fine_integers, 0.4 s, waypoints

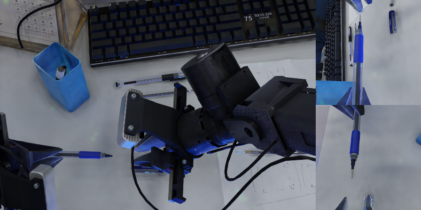R 291 64 90, 3 76 -65, 100 -5 -1, 17. L 288 189 97, 57 -68 -47, -62 2 -78, 9. Camera -5 0 715, 52 5 -85, 1 -100 -6
29051,6376,9038,-17584,-16669,-7946,1746,28794,18914,9732,-14421,21663,-15534,892

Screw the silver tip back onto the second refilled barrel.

30513,-821,3017,-16918,-16412,-8391,1770,28804,18886,9768,-14389,21659,-15567,0
